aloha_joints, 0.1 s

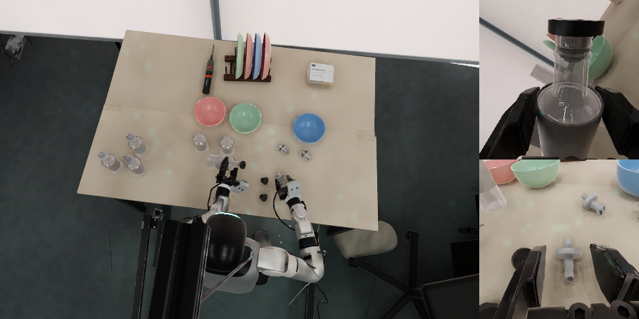R joints -5 -49 12 -14 50 13 4, 311 -159 49, 83 45 -34, 42 -89 -14, 42. L joints -21 16 -46 -19 44 48 21, 334 43 112, 100 -9 4, -1 -52 -85, 53. Camera -32 -43 1367, 29 4 -96, 15 -99 0
[-0.368, 0.288, -0.807, -0.325, 0.762, 0.832, 0.373, 0.65, -0.095, -0.848, 0.217, -0.237, 0.875, 0.234, 0.062, 0.51]

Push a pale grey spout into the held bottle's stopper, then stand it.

[-0.365, 0.285, -0.809, -0.326, 0.763, 0.832, 0.374, 0.51, -0.103, -0.852, 0.224, -0.233, 0.873, 0.241, 0.063, 0.52]
